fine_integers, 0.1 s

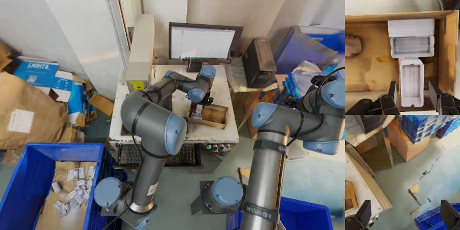R 269 -519 416, 39 -28 -88, -60 -80 -1, 88. L 524 -199 65, 0 0 -100, 25 97 0, 45. Camera -129 -2 1048, 51 -2 -86, -1 -100 2
26873,-51928,41575,27561,-9236,7141,8758,52443,-19932,6526,-4023,-31151,11,4543

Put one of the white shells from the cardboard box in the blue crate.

26869,-51930,41572,27563,-9232,7144,8760,52325,-19919,5996,-4016,-31118,-4,4548
